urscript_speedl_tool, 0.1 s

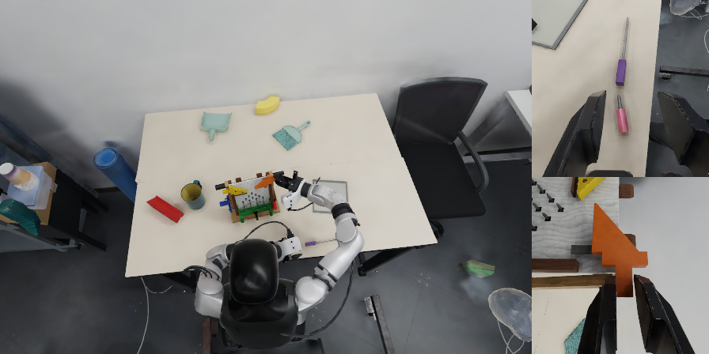R 18 883 478, -85 19 48, -8 -96 25, 14. L 99 1035 274, 74 62 28, 26 12 -96, 44. Camera 1110, -2 88 48, 100 2 0

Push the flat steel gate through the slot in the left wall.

speedl(in_tool([0.000, -0.004, 0.004, 0.00, 0.00, 0.00]), a=5) # right
rq_move(255) # right
speedl(in_tool([-0.005, -0.035, 0.033, -0.01, -0.09, -0.03]), a=5) # left
rq_move(124) # left
